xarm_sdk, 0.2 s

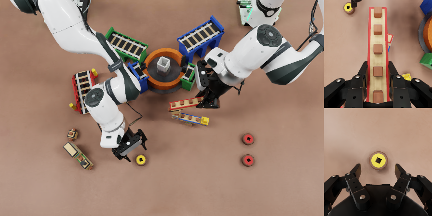R 712 -98 56, 39 31 -87, 60 -80 -1, 76. L 550 148 244, 14 -38 -91, -99 -7 -13, 32. Camera 859 22 1059, -33 -1 -94, 0 100 -1
right.set_servo_cartesian([712.2, -97.9, 56.4, -179.4, -29.8, 36.9])
right.set_gripper_position(736)
left.set_servo_cartesian([549.6, 147.8, 244.0, -172.2, -22.6, -88.8])
left.set_gripper_position(310)

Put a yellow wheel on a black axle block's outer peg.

right.set_servo_cartesian([714.1, -96.2, 55.2, -179.9, -29.9, 37.0])
left.set_gripper_position(1)
